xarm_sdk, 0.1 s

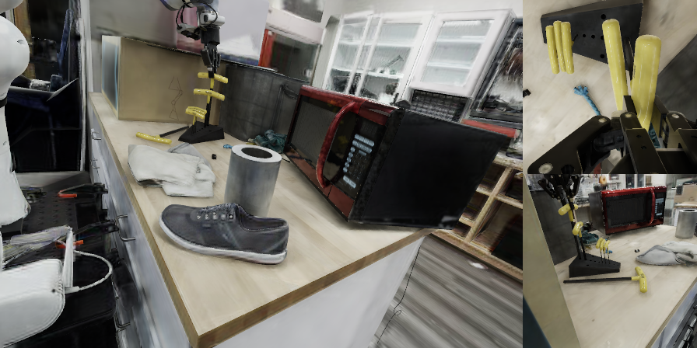R 639 343 252, 11 -19 -98, 79 61 -3, 20. Camera 139 -658 297, 61 71 -36, 79 -58 19
arm.set_servo_cartesian([638.5, 343.3, 252.5, -178.5, 12.6, 127.9])
arm.set_gripper_position(198)

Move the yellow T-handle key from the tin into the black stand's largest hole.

arm.set_servo_cartesian([638.8, 343.1, 249.4, -178.5, 12.4, 128.1])
arm.set_gripper_position(0)
